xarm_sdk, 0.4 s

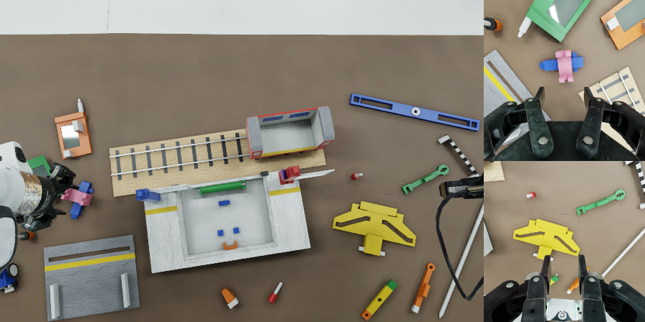R 494 -385 261, 0 1 -100, 8 -100 -1, 30. L 483 397 115, -1 -1 -100, 92 -39 -1, 58. Camera 454 15 873, 15 -1 -99, 0 -100 1
right.set_servo_cartesian([493.9, -385.3, 261.0, -179.5, -0.2, 4.3])
right.set_gripper_position(296)
left.set_servo_cartesian([482.6, 397.4, 115.4, -179.7, 0.7, 66.9])
left.set_gripper_position(564)

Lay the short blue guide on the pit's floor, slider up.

right.set_gripper_position(294)
left.set_servo_cartesian([485.0, 394.2, 79.8, -180.3, 0.7, 72.8])
left.set_gripper_position(566)
